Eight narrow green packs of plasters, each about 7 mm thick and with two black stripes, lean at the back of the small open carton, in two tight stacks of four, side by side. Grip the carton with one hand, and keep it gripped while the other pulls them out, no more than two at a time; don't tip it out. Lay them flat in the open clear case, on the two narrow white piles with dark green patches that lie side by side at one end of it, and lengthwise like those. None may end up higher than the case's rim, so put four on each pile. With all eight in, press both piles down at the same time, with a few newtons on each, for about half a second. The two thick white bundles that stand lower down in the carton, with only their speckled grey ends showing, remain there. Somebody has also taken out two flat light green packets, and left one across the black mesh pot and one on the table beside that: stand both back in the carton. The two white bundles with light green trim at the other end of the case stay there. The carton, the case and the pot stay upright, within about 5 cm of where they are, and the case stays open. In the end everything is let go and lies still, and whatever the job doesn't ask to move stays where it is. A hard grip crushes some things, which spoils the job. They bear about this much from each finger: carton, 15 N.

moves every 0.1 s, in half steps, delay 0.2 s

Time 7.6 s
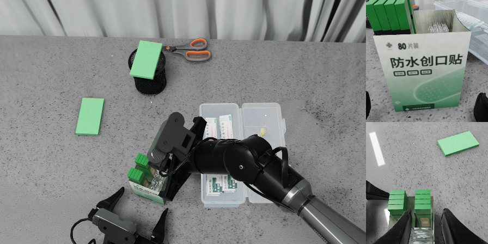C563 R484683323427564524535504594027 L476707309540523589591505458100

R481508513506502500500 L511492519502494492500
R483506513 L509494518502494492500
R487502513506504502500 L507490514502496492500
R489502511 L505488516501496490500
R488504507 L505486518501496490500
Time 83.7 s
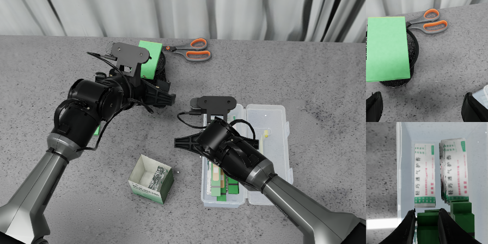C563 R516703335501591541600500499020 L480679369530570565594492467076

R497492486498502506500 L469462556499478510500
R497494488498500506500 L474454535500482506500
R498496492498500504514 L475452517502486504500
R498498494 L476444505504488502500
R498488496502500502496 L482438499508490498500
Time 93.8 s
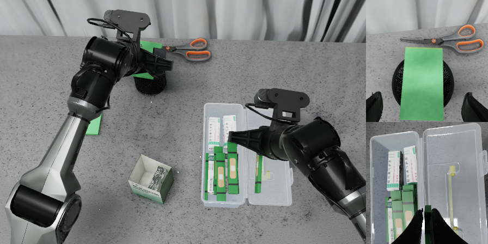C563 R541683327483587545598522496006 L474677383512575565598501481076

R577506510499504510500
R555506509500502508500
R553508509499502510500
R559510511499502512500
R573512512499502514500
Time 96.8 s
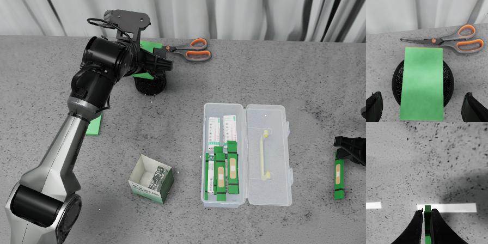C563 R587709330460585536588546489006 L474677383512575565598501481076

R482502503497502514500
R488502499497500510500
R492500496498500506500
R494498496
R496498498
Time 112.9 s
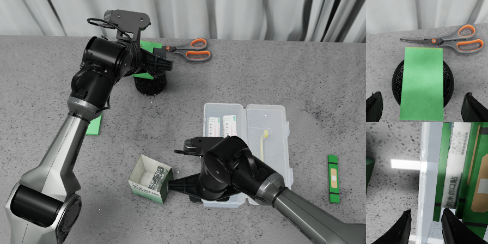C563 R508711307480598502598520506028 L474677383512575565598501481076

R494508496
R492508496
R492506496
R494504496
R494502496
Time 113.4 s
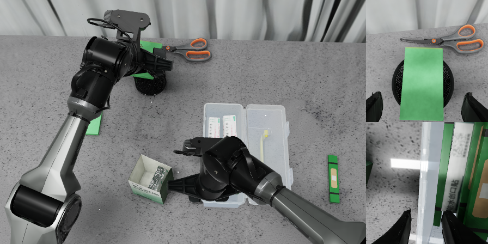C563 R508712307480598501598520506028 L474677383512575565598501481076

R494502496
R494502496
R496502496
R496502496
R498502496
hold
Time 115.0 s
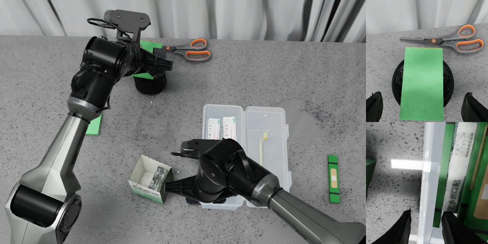C563 R506712306481598502598519504028 L474677383512575565598501481076

R497466510518508499500
R497464512518508499500
R495460514518508499500
R495460516520508499500
R497460518520508499500
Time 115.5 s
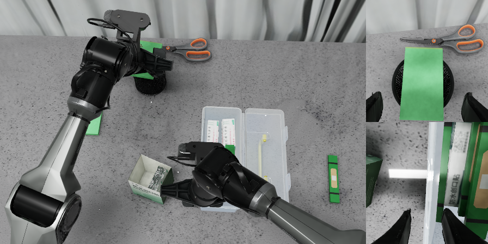C563 R505709305483598511599517501028 L474677383512575565598501481076

R501460520520508497500
R501460520520508497500
R501458520520508497500
R501458520522508497500
R501456520522508497500
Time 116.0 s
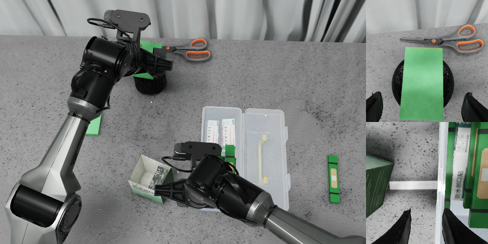C563 R503706305486597520599515498028 L474677383512575565598501481076

R503460520520506497500
R503462522518504497500
R505468522514504499500
R507474522512502499500
R507476520510502499500
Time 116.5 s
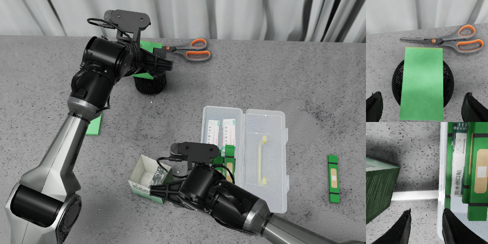C563 R502702305489596527599513496028 L474677383512575565598501481076

R507476520510500499500
R507476520510500499495
R507478520510500499495
R507482518508500500493
R507488512506500500493
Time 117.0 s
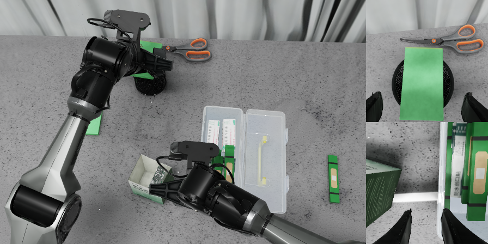C563 R502701306489595529599513496025 L474677383512575565598501481076

R504494506504500500493
R502498502502500500493
R502500500500500500493
R500502500500500500494
R500502500500500500495
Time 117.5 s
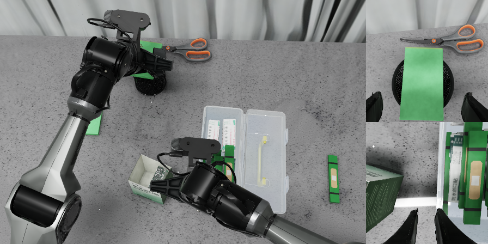C563 R503699308488594532599513497013 L474677383512575565598501481076

R500502500500500500495
R500502500500500500495
hold
hold
hold
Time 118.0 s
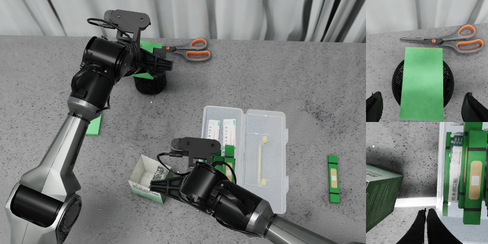C563 R503699308488594532599513497000 L474677383512575565598501481076

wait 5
R504496508504502498500
R509492518510504497500
R520488537516506495524
R529484555522506493524
R540486572519506489515
R544492578517506487500
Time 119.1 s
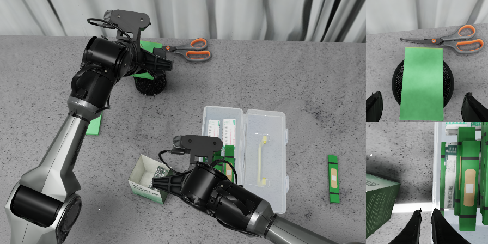C563 R505698312492592538599511496022 L474677383512575565598501481076

R535496562511504489500
R527500559507502490500
R523502553505502490500
R523502553505502490500
R518502539506500492500
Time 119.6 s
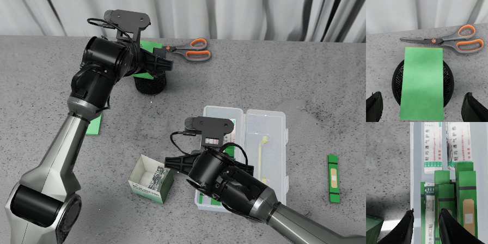C563 R512698323499590544600505493023 L474677383512575565598501481076

R516504533504500492500
R514504529504500494500
R514504529504500494500
R512502529504498494500
R512502527504498494500
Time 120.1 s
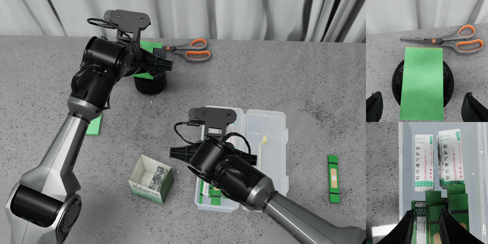C563 R515700328503589545600501492023 L474677383512575565598501481076

R509502526504498494500
R509502526504500494500
R507500522
R507496518
R505494514
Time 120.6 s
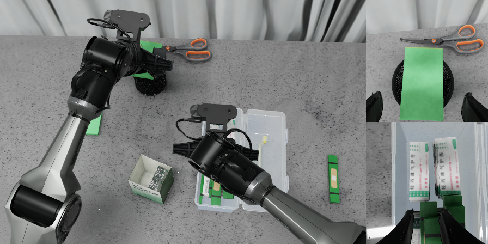C563 R516701331505589545600498492023 L474677383512575565598501481076

R505494514
R503494512
R503494512
R503494510
R502496506
hold
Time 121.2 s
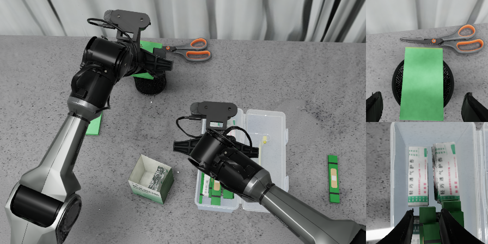C563 R517701333506588546600497492023 L474677383512575565598501481076

hold
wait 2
R498506500498500498500
R496510502
R496514504494500498500
R498516502492500498500
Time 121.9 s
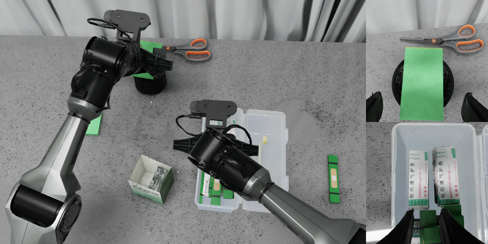C563 R516701333506588547600497492023 L474677383512575565598501481076

R498516502492500498500
R500518498490500499500
R504518496488502501500
R504514494490502501500
R508508494492502502500
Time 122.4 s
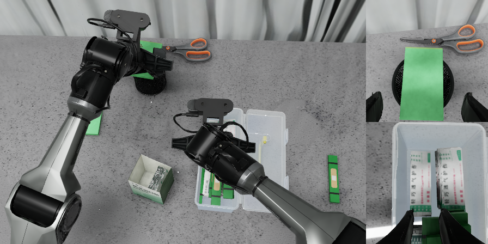C563 R516704335508590543600495493023 L474677383512575565598501481076

R510504491
R510504491
R507504490
R501502488
R495500488496500502500
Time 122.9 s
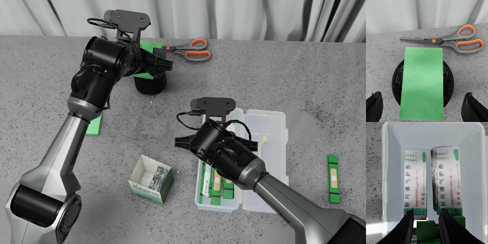C563 R518706336508591541600494493023 L474677383512575565598501481076

R493502488494500504500
R491504488494500504500
R491508490
R493512490
R496512492
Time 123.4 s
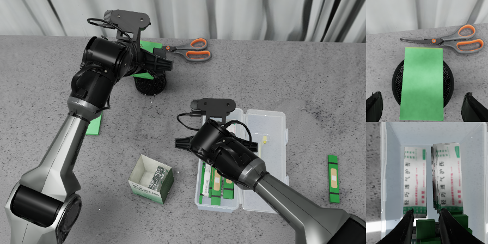C563 R518706335508591540600495493023 L474677383512575565598501481076

R496514492
R495512490
R497512490
R497510490
R497510490
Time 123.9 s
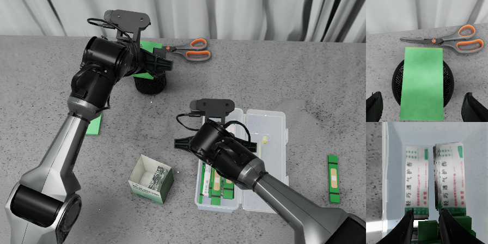C563 R517707335507591540600495494023 L474677383512575565598501481076

R497510490
R497508490
R497506490
R498504494
R498502496
hold
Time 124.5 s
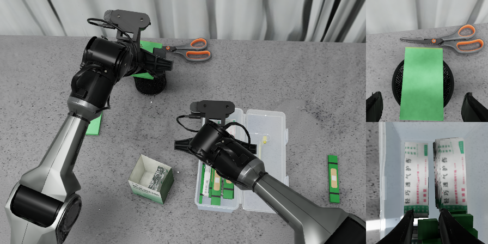C563 R517708334507592539600495493023 L474677383512575565598501481076

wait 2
R498498498498500502500
R496498498496500506500
R496500498492500508500
R498498498492500508500
R500496500492498506500
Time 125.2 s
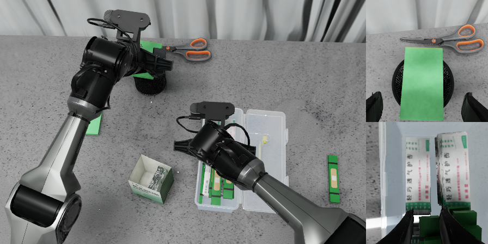C563 R516709333505593536600498492023 L474677383512575565598501481076

R500494500494498504500
R500494502496498504492
R502494502498500502492
R504494502500500500487
R502494504500500500488
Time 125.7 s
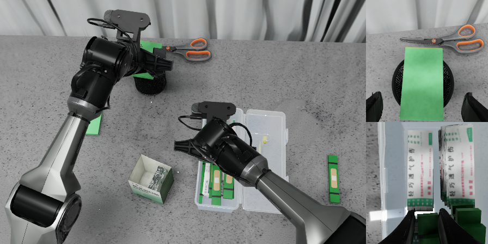C563 R516709333502594533600501493020 L474677383512575565598501481076

R502492504500500500488
R502494502
R502496502
hold
hold
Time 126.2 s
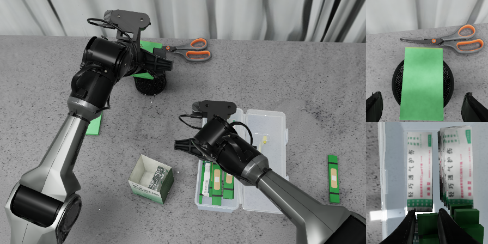C563 R516709333502594533600501493019 L474677383512575565598501481076

R500492502
R500488504
R500486504
R500488504
R500494502
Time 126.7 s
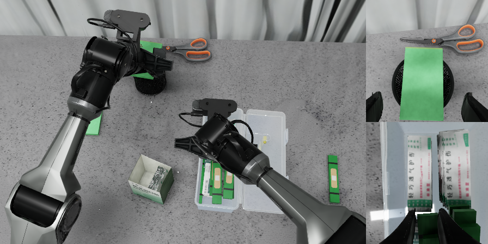C563 R516707333502594533600501493019 L474677383512575565598501481076

hold
R500504500
R500506500
R500504500
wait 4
R500496500502500502490
R500490502504500502490
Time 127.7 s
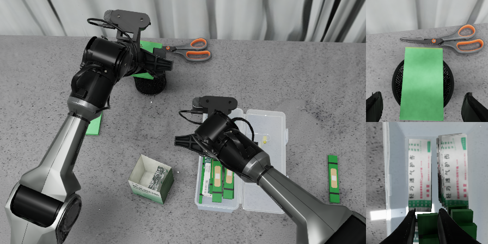C563 R516706334502594533600501493019 L474677383512575565598501481076

R500478504510500503490
R500464504514502505490
R500446508518502507490
R503434510521502509490
R515434513519500509490
R527432519519500509490
R550446529514498507490
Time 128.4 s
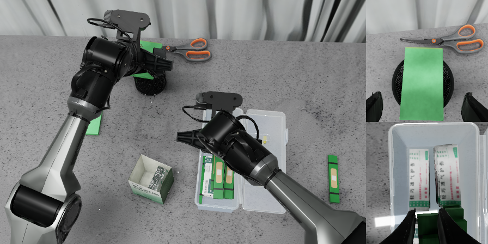C563 R517700335499592539600504492019 L474677383512575565598501481076

R568460536510498503490
R558478529506496502490
R560488527
R564492527502494502490
R558492527
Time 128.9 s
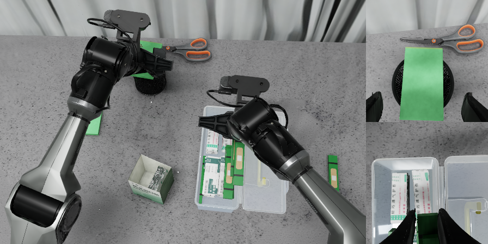C563 R530692340497590543599507492019 L474677383512575565598501481076

R562490529502496502490
R566490530
R560490529502496502490
R562488529502494502490
R564488533502494502490
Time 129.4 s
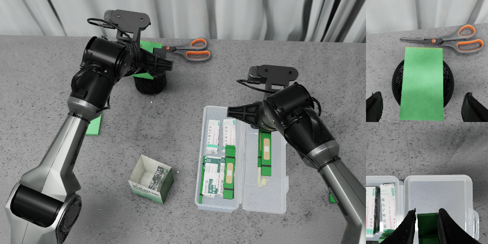C563 R545691345497591541600506493019 L474677383512575565598501481076

R556488529502496504490
R556498535502496502490
R556510541
R546512540
R547518546504496500490
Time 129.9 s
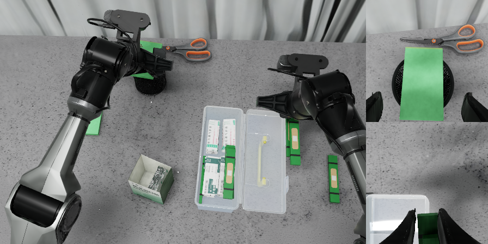C563 R558690350497592540600506495019 L474677383512575565598501481076

R547522552506496500490
R541520552506496500490
R543522556506498502490
R547522558508498502490
R541518554508498502490
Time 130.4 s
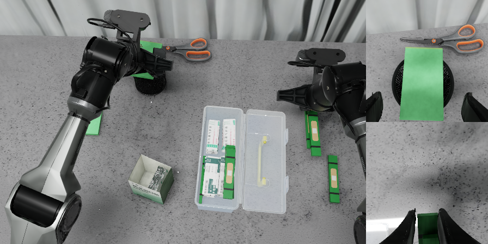C563 R571697358499593537600503496019 L474677383512575565598501481076

R539524552506498500490
R537530550504498502490
R526540545500498502490
R518546537498498504490
R506540528496500504490
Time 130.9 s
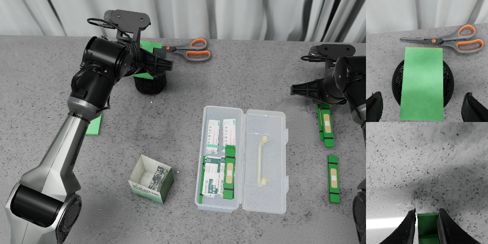C563 R581706366500594534600501497019 L474677383512575565598501481076

R499530522498500506490
R495516516500500506490
R493508510
R490500509504500504490
R490494509
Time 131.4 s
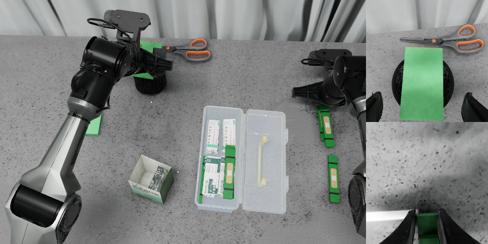C563 R584716368499596528600501498019 L474677383512575565598501481076

R490492509504500504514
R490490509506500504511
R490488509506500504507
R490490507504500504500
R490490507504500504500
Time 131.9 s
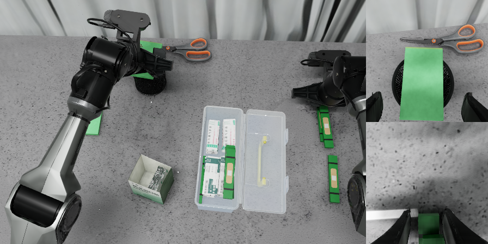C563 R584716368499596528600501498029 L474677383512575565598501481076

R490490507504500504500
R492484506506500504500
R494478508506500502500
R496464508508500500500
R498450508510500499500
R496452504508500500500
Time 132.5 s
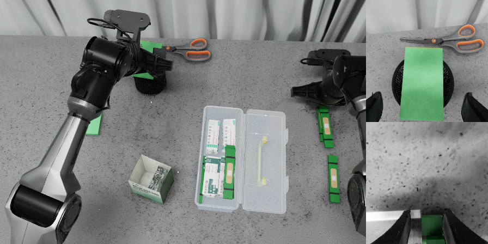C563 R583715369498595530600503497029 L474677383512575565598501481076

R498456500506500500500
R498468498
R498480496
R498484496
R498486496
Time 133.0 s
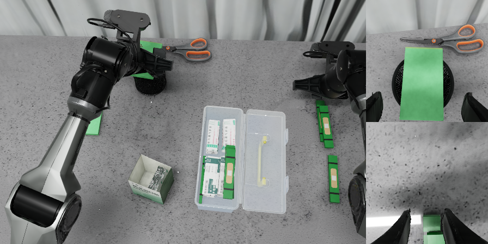C563 R583710371498594533600503498029 L474677383512575565598501481076

R498486496
R498486496
R498488498
R498494498
hold
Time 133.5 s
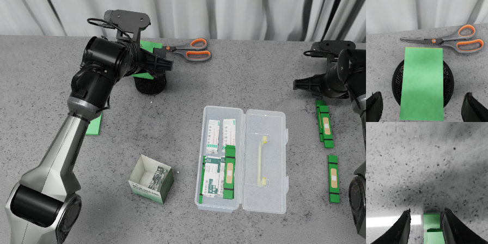C563 R583708370498594534600503498029 L474677383512575565598501481076

hold
hold
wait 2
R494488494502500502500
R489474489504498504500
R475450473508494506526
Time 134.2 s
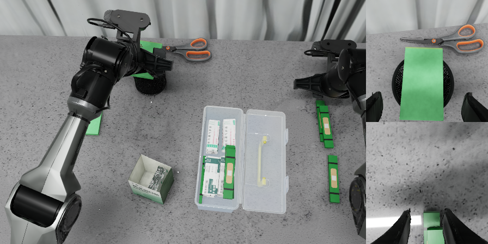C563 R583707370498594534600503497029 L474677383512575565598501481076

R460436462508490508526
R442444457508484508514
R430458456506480508500
R432476460502480508500
R430486464502478508500
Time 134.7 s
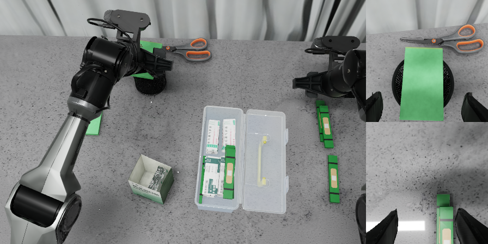C563 R575695363493591540600507503054 L474677383512575565598501481076

R428488464502478508500
R428492466502478506500
R424496468502478504500
R420502470502478504500
R424506472500480502500
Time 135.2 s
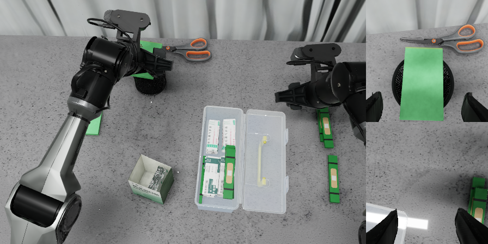C563 R561689355484590540598510518054 L474677383512575565598501481076

R422514472500482500500
R420518470500482498500
R424522472498484496500
R424524474498486494500
R424524474500486494500
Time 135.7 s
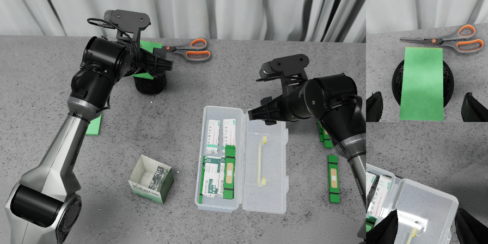C563 R545689347478590538594510531054 L474677383512575565598501481076

R428524474500486494500
R426524474500486494500
R424524472500484492500
R428524474498486492500
R426526474498486492500
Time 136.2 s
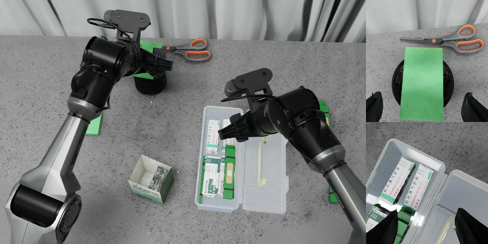C563 R530690340477591536591506542054 L474677383512575565598501481076

R424528474498484492500
R427530476497486490500
R428538474495484490500
R430546474491484490500
R449560483486486493500
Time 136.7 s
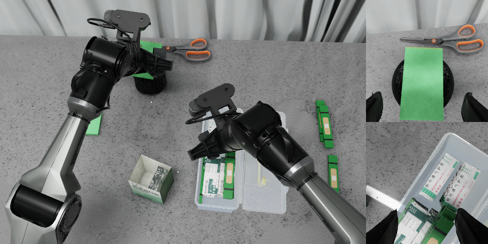C563 R514691332476591533585504552054 L474677383512575565598501481076

R468568492482488495500
R486568501480492497500
R496564504480494497500
R511552511484498499500
R519542513488500499500
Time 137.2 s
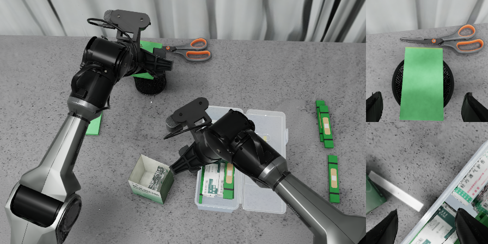C563 R507700329475594522581508558054 L474677383512575565598501481076

R525532515490500499500
R525530513492500496500
R523528513494498496500
R523528511494498496500
R523528509494498496500
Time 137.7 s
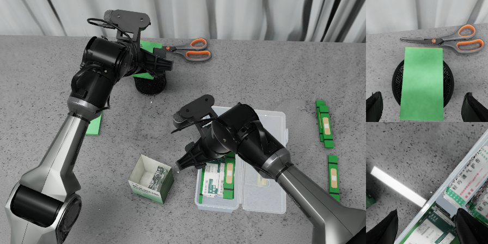C563 R511702332475595520581510557054 L474677383512575565598501481076

R523526509494500496500
R523524509494500498500
R525524511494500498500
R523524509494500496500
R521524509496500496500
